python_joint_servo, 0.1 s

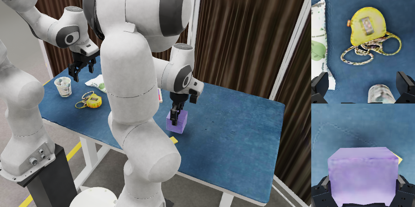R joints -29 -7 40 -160 10 155 39, 373 -193 94, 0 0 -100, -99 -14 0, 67. L joints -5 -15 13 -161 13 148 48, 372 299 139, 3 7 -100, -99 12 -2, 85. Camera -407 -507 856, 68 36 -64, 48 -88 1
right.servo_j([-0.500, -0.118, 0.691, -2.796, 0.172, 2.701, 0.683])
right.gripper.move(0.067)
left.servo_j([-0.085, -0.265, 0.219, -2.818, 0.234, 2.587, 0.830])
left.gripper.move(0.085)

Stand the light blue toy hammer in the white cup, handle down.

right.servo_j([-0.514, -0.133, 0.657, -2.800, 0.176, 2.682, 0.636])
right.gripper.move(0.027)
left.servo_j([-0.107, -0.254, 0.182, -2.819, 0.241, 2.600, 0.796])
